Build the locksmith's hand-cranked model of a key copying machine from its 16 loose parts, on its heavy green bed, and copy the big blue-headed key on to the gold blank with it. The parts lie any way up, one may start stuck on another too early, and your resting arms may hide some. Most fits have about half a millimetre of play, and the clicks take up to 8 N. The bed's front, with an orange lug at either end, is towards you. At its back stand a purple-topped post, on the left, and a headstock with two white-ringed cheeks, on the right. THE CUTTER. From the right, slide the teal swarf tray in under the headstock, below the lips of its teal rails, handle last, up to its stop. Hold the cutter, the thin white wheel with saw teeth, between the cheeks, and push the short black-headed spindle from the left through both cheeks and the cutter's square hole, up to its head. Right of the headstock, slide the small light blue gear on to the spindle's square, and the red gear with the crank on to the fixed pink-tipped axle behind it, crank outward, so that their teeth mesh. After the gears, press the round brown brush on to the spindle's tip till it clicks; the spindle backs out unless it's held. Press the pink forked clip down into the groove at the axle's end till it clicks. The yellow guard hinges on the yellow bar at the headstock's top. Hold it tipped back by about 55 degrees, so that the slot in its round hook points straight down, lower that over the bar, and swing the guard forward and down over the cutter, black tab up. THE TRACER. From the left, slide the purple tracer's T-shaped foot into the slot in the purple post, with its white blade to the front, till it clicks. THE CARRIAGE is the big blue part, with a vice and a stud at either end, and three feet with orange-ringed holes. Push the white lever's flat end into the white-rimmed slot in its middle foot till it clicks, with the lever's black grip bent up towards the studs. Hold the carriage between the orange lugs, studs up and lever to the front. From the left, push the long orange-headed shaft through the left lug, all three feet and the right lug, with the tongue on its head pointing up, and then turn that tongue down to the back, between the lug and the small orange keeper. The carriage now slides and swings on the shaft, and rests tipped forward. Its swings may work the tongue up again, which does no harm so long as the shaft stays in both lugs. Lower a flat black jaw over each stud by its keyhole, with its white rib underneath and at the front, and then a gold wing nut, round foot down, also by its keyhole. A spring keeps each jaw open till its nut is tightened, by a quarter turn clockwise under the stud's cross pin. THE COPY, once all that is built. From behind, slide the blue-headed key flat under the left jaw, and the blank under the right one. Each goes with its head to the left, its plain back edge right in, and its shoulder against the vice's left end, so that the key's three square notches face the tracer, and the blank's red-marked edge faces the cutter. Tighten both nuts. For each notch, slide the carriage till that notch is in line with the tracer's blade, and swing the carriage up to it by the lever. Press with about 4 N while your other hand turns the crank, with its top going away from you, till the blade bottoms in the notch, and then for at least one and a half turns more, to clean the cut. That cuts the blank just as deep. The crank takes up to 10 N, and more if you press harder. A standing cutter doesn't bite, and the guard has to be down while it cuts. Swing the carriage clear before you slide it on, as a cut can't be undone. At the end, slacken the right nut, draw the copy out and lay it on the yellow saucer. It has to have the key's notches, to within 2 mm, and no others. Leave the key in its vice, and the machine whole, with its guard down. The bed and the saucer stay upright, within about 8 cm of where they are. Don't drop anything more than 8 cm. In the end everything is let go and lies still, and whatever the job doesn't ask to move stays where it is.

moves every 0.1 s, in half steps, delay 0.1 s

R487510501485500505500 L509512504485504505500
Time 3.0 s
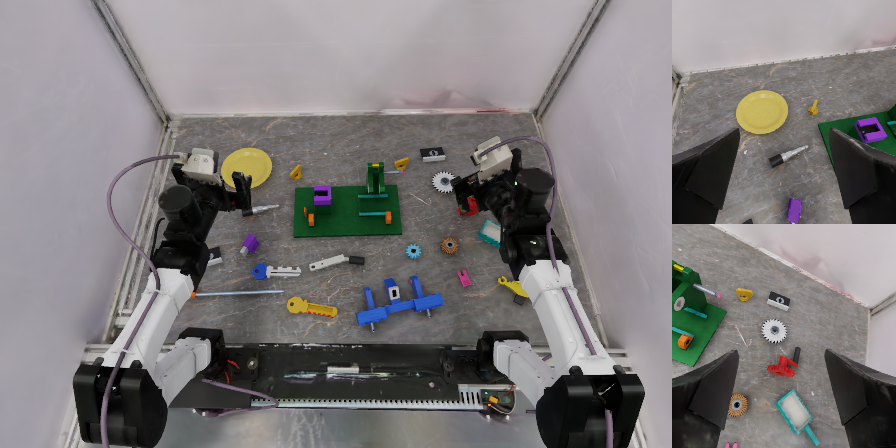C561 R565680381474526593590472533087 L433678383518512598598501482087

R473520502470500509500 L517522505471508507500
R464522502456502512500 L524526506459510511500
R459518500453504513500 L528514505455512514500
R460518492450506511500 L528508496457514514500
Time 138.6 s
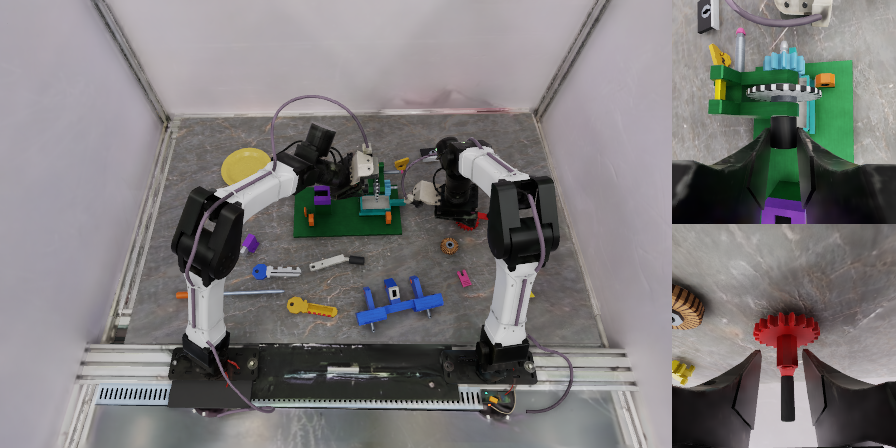C561 R577734383515599497520500598042 L508712392581557516504522403024

R498508504
R499508502
R500506500
R501506498
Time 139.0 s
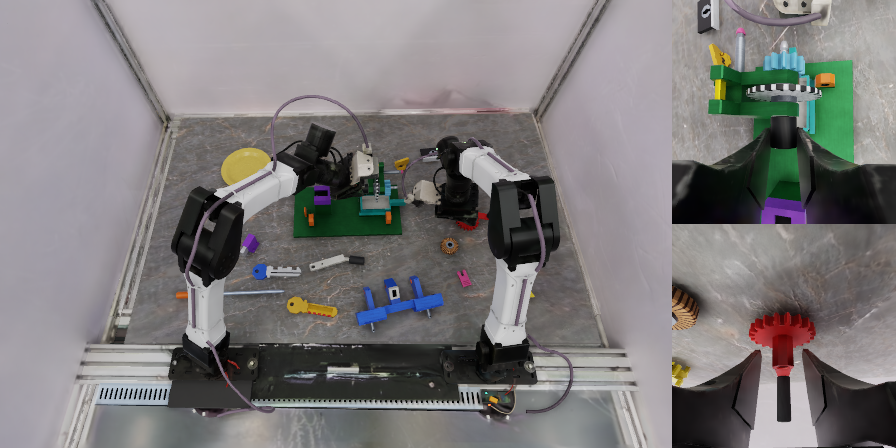C561 R577734384515599497518500598042 L508712392581557516504522403024

R499506497
R501504498
hold
hold
hold
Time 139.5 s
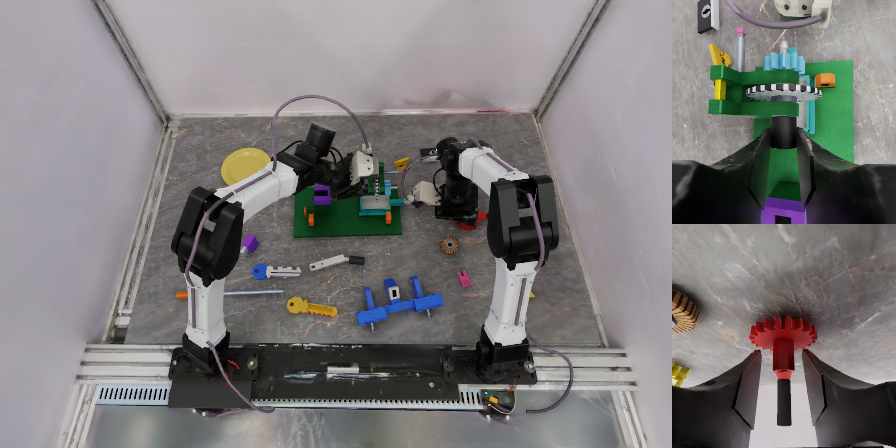C561 R577735384515599497518501598042 L508712392581557516504522403024

R499500502501500498460
R499500502501500498460
R499500502500500500472
R497500501500500500482
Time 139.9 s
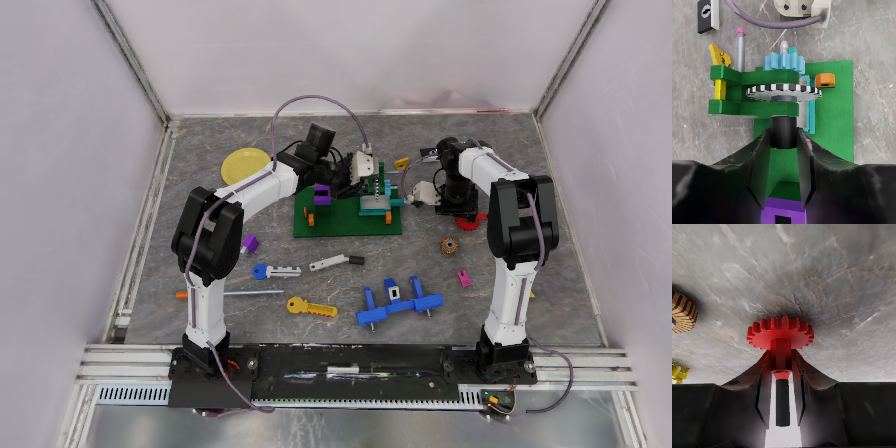C561 R577735384515599497518500598019 L508712392581557516504522403024

R497500501500500500482
R498500499500500500482
R497500501
R498500499
R498498499
R498498499
R495476496497500501490
R491454492496498500490
R478432495495494513490
R467422495492492525490
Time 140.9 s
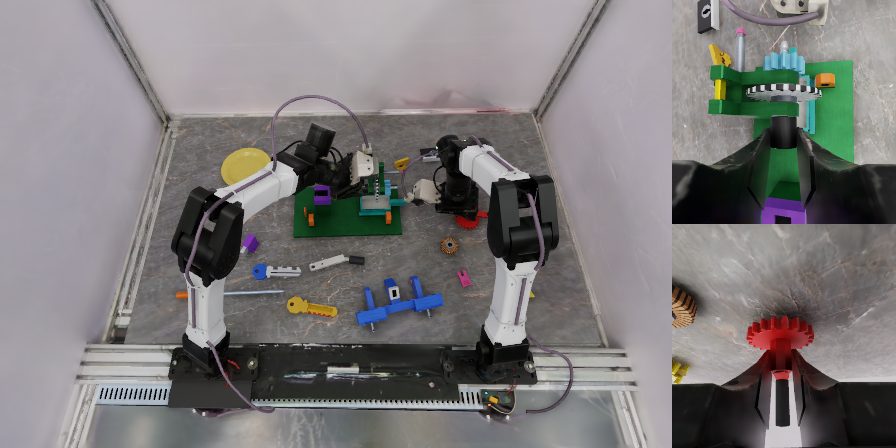C561 R577733385515599497518500598019 L508712392581557516504522403024

R456434496493488538490
R445448496492482549490
R443470495493480553490
R444480498495478557490
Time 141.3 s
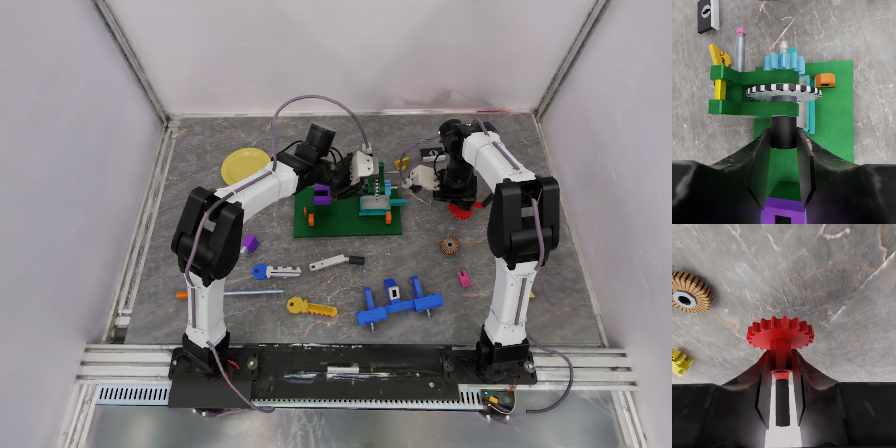C561 R571725387500600496513504599019 L508712392581557516504522403024

R441488505499478558490
R437496510502478562490
R435498516505478561490
R435498520508478562490
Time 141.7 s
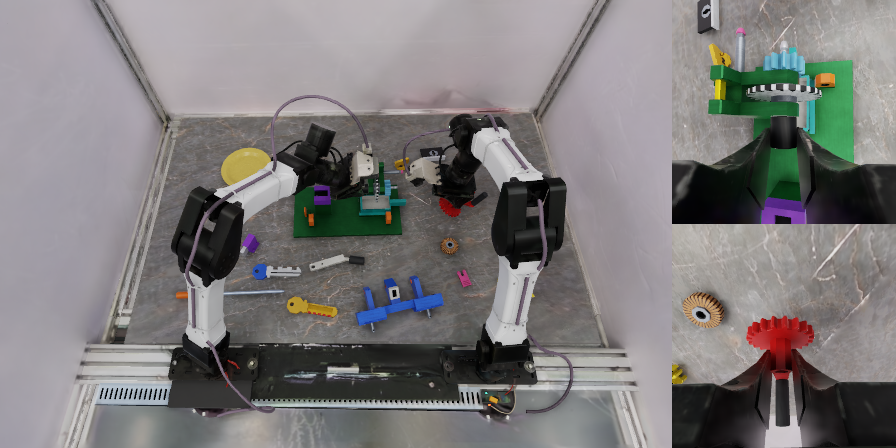C561 R564725389476597495504506600019 L508712392581557516504522403024

R435492525512478564490
R435484531516480563490
R437476536521480563490
R436470538525482565490
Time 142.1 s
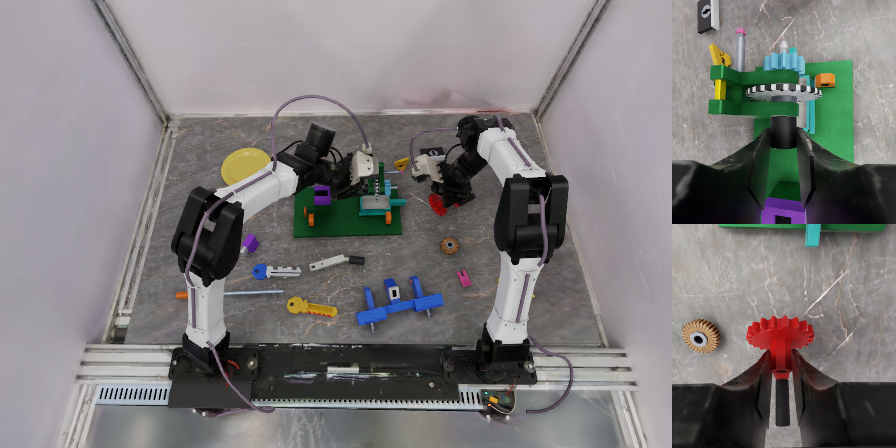C561 R557726391453588494495504600019 L508712392581557516504522403024

R440462540526482566490
R442458540529484565490
R448450541531486565490
R450446542534488564490
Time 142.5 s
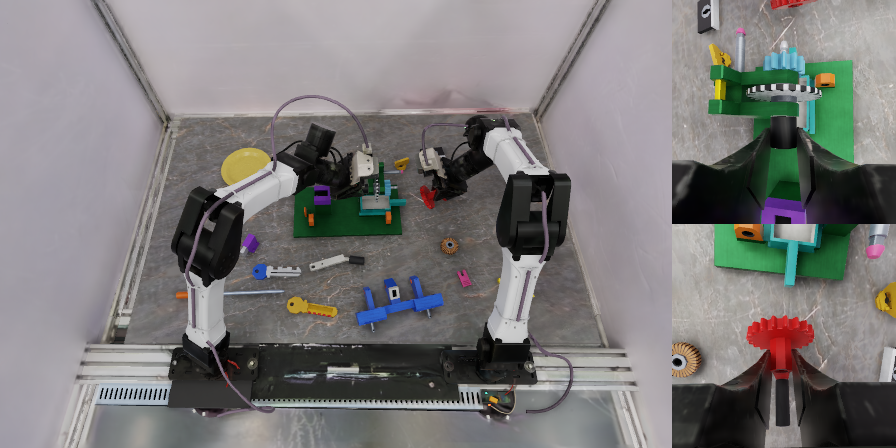C561 R551724396433574497489493599019 L508712392581557516504522403024

R454442541535490565490
R460440544536490563490
R464444543539492562490
R469450541539492562490
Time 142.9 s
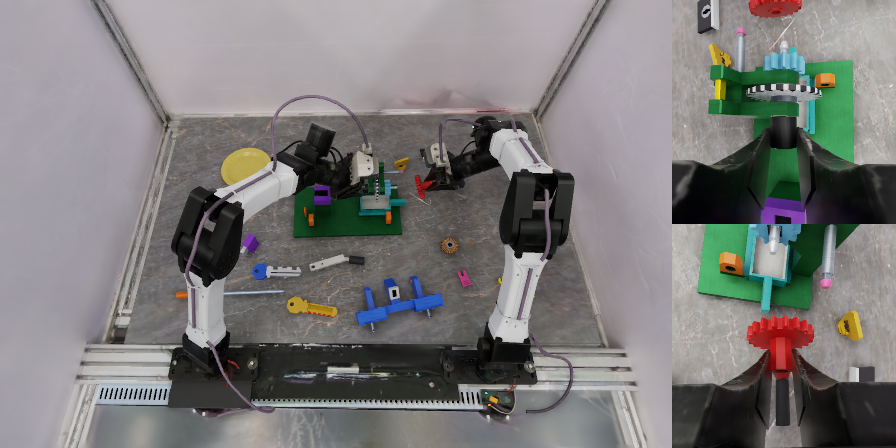C561 R547720401417556502488478597019 L508712392581557516504522403024

R477456540541496561490
R481464535540496560490
R485472524530498547490
R480474516522498535490
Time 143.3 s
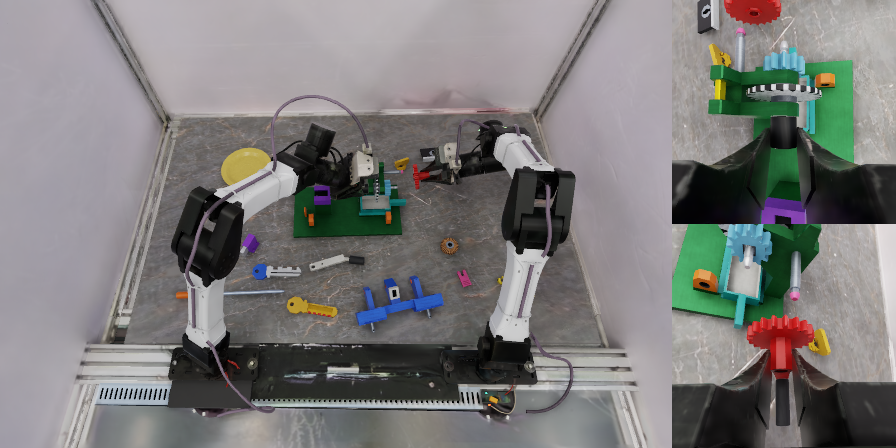C561 R545718406407536508493462592019 L508712392581557516504522403024

R476474505515498526490
R472472499510498522490
R470470498507498518490
R467468497506498518490
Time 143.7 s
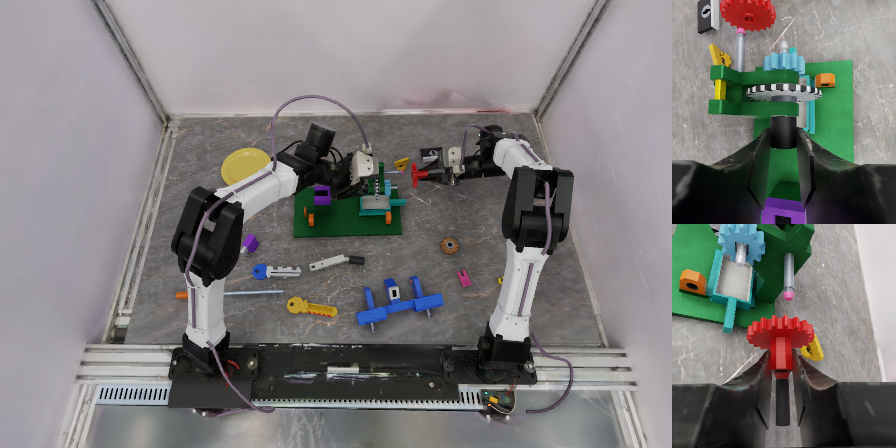C561 R544719408405529510496456590019 L508712392581557516504522403024

R469464496505498515490
R472460495505498515490
R480454496507498514490
R484450496507498514490
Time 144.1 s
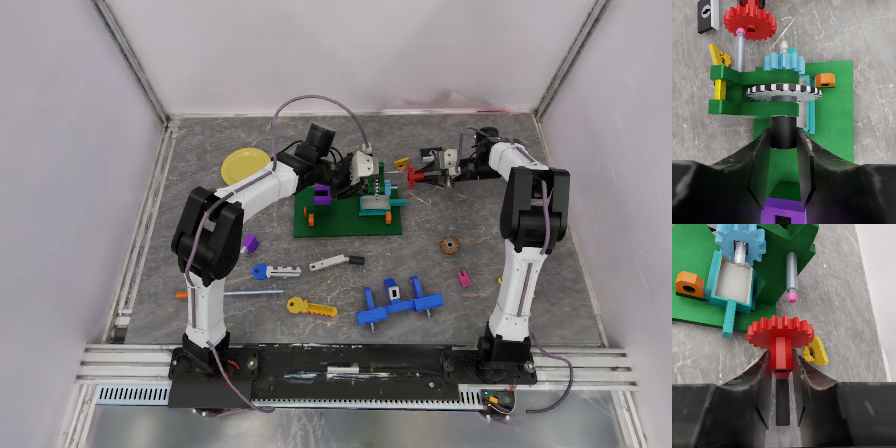C561 R542721408404528510497457590019 L508712392581557516504522403024

R485450494507498514490
R486450492507498514490
R486452492506498511490
R489460495505498509490
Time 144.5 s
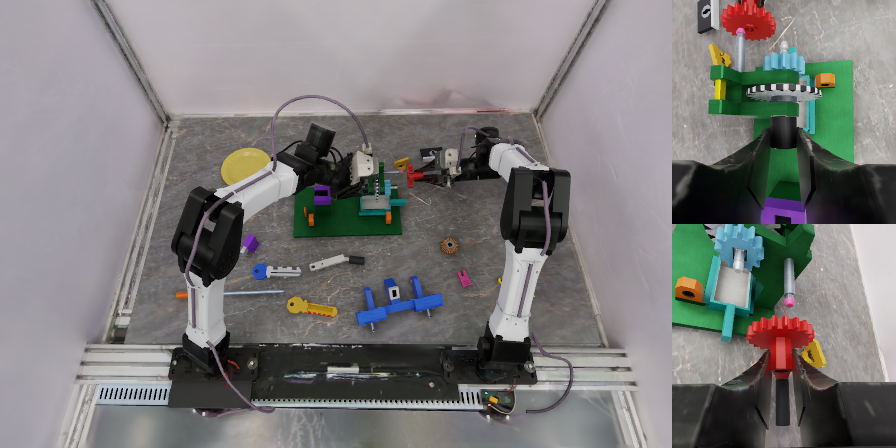C561 R541719408404525510498456590019 L508712392581557516504522403024

R492476499504498506490
R496496498
R500508500
R502510501
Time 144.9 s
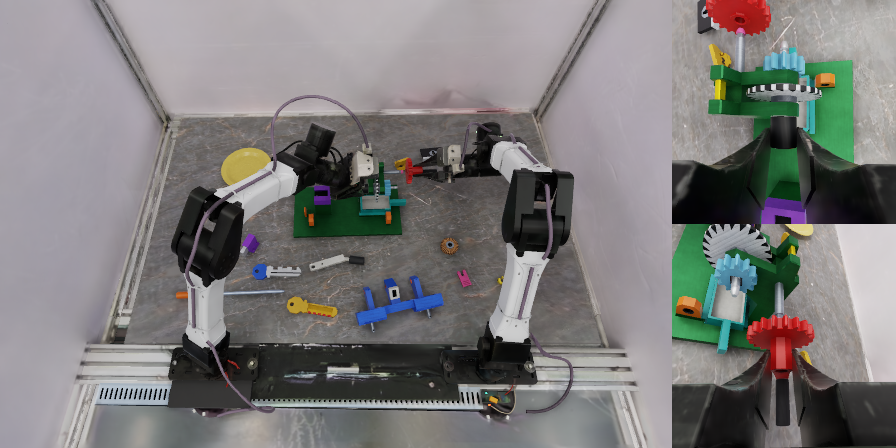C561 R539714407403521510499454589019 L508712392581557516504522403024

R502510501
R502510501
R502510501
R502510501
R502510501
R502510501
R502508501
R496508500
R491508501497500501490
R491508501
R492508499
R495508496
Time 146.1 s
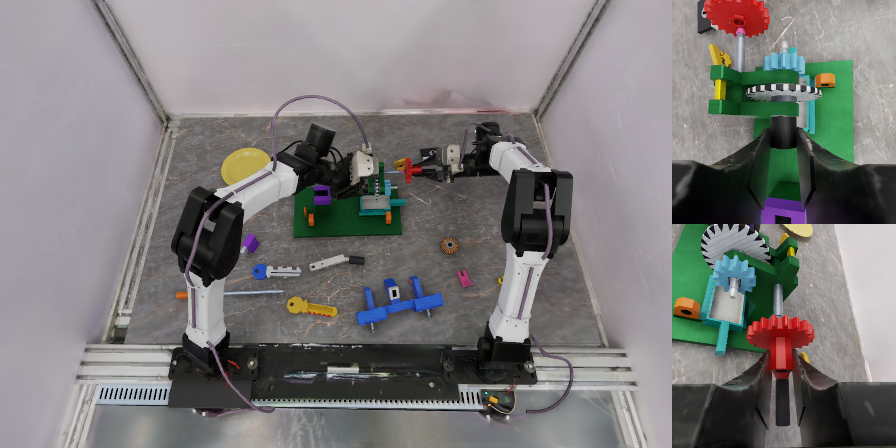C561 R539714408403521510499453588019 L508712392581557516504522403024

R499508497
R499506497
R499506497
R499506497
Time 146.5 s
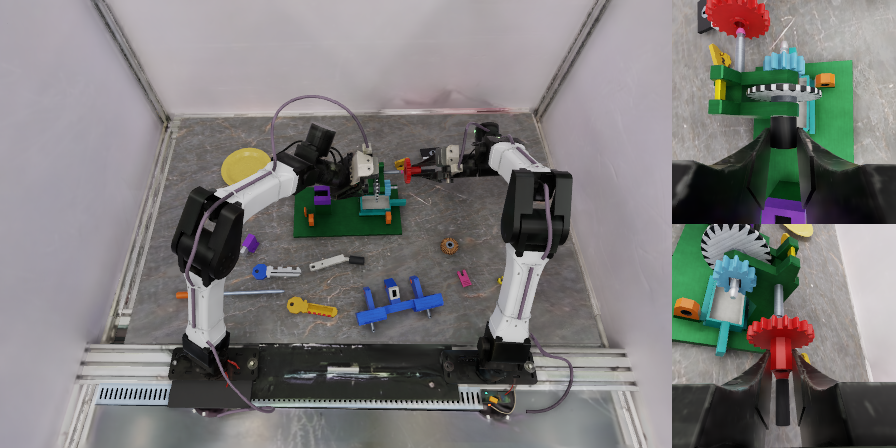C561 R539714408403521510499453588019 L508712392581557516504522403024

R499504497
hold
hold
hold
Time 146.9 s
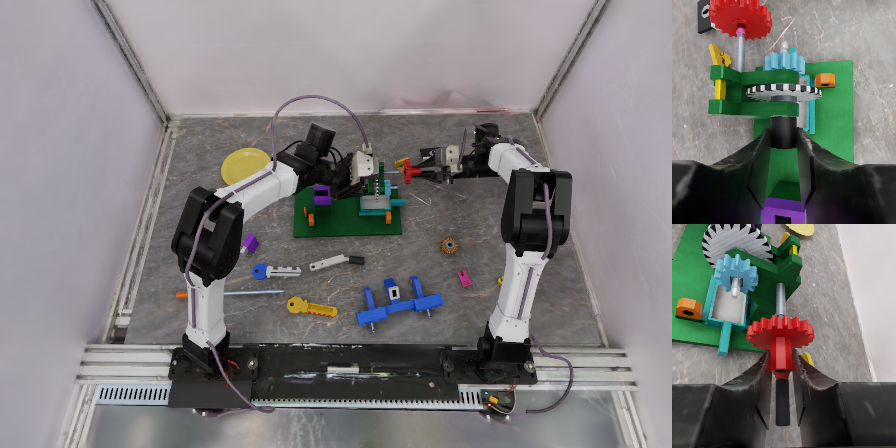C561 R539715407403521510499454589019 L508712392581557516504522403024

R496500500
R494498499
R491498501
R491496501
R493494501
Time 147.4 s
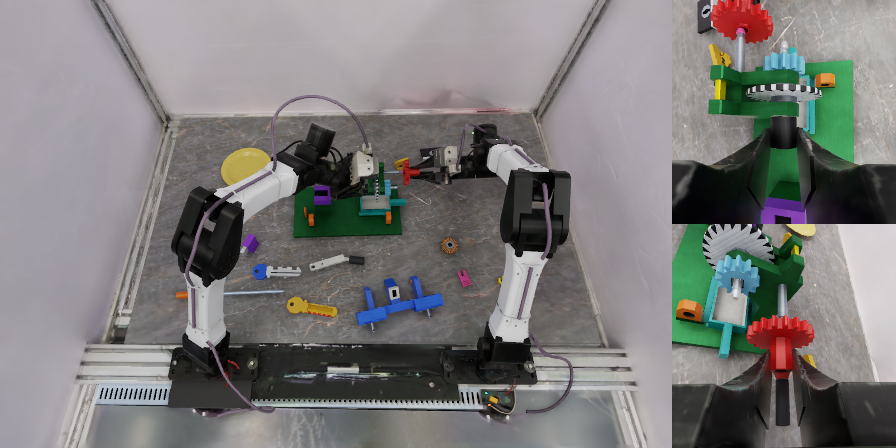C561 R538715407403521509499455589019 L508712392581557516504522403024

R493492501
R487490501
R483488499
R483486499
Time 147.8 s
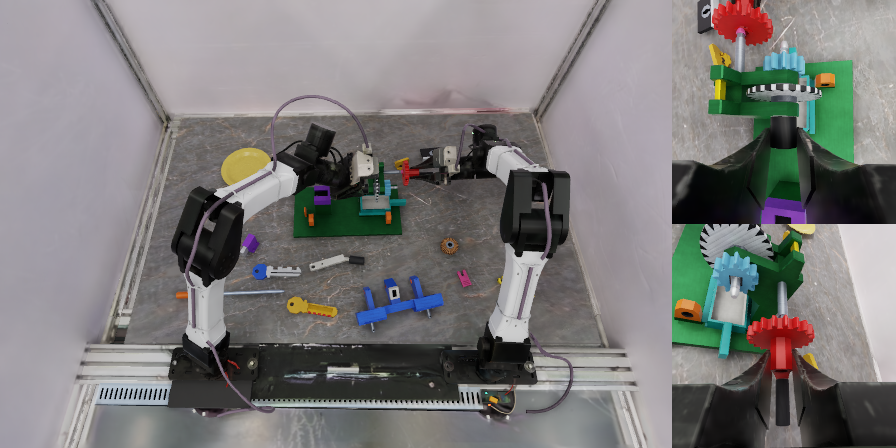C561 R538716407403520510500456590019 L508712392581557516504522403024

R484482497
R484480497
R484478497506496501490
R484478496506496501490
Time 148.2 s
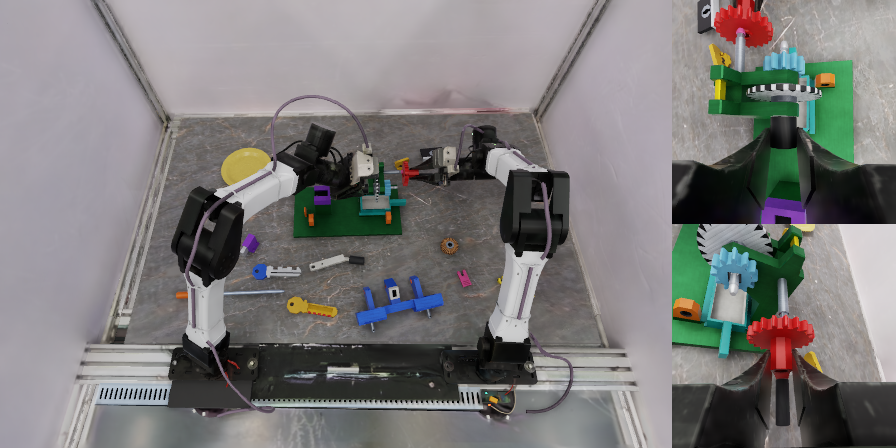C561 R538717408403520511501457590019 L508712392581557516504522403024

R484478496506496501490
R486478496506496501490
R486478496506496501490
R486480496504496500490
R486480496
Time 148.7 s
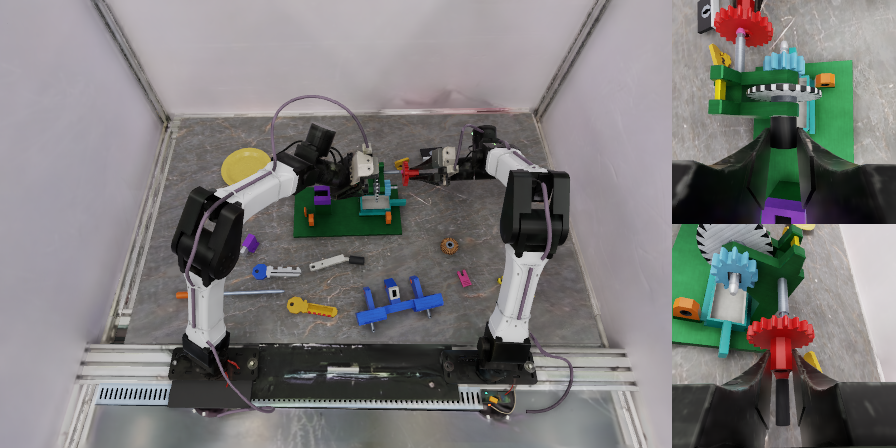C561 R538717408403521511501457590019 L508712392581557516504522403024

R486480496505496504490
R488482497504496506490
R488482497504496506490
R486482496504496506490
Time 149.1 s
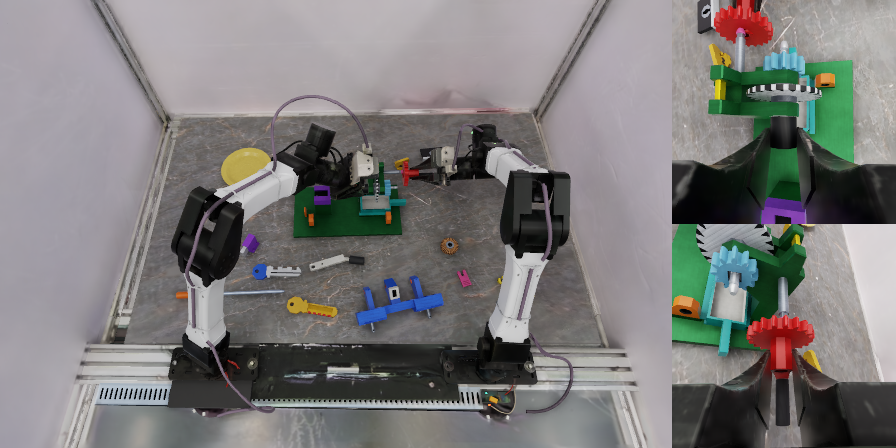C561 R538717408403523512500456590019 L508712392581557516504522403024

R488482497504496506490
R488482497504496506490
R488482497503496508490
R488482497503496508490
R488482497503496508490
R488482497503496508490
R494482498501496507490
R502482496501496507490
R503482497501496507490
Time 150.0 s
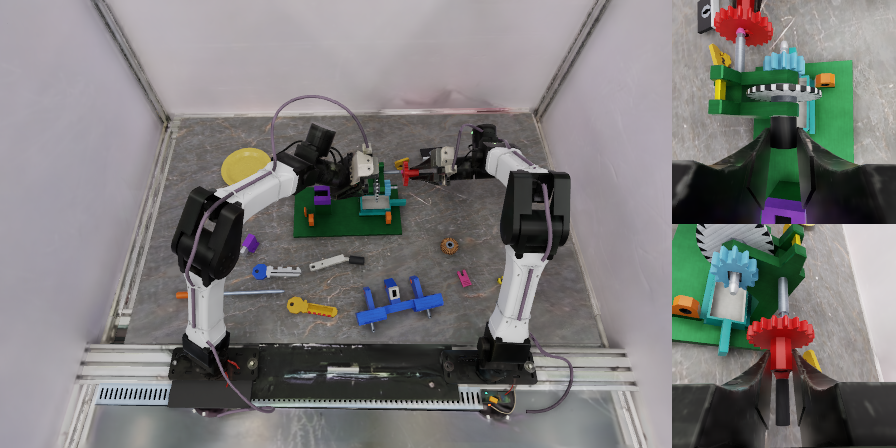C561 R538717408404524512500456590019 L508712392581557516504522403024

R507482499501498507490
R512486498501498509490
R517488501501498509490
R522488500501500509490
